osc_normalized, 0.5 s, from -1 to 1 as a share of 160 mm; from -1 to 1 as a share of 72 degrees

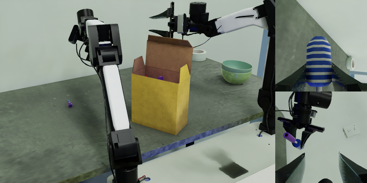R 432 -70 339, 61 79 -1, 29 -22 93, 43. L 601 79 231, 66 -54 -53, 21 -54 82, 31. Camera -640 667 592, 78 -49 -38, -53 -85 0

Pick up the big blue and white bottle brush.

[0.000, 0.014, 0.002, 0.003, -0.008, 0.000, -0.03, -0.339, -0.473, 0.443, -0.239, 0.072, -0.103, 1.00]
